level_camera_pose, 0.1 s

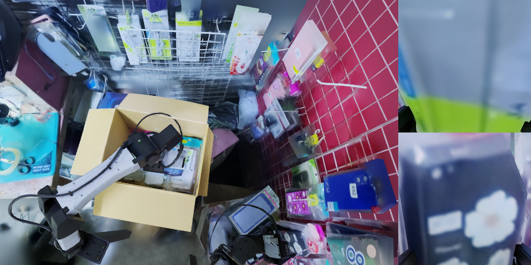R 325 775 -57, 100 1 6, 6 0 -100, 70. L -119 785 230, -3 97 26, -14 25 -96, 73. Camera 963, 4 92 38, 100 -4 0
R581694236600501506506500400070 L470696307497597526486525404073

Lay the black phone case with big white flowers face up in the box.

R581694236600501505505500400063 L469698307494597524485523404065
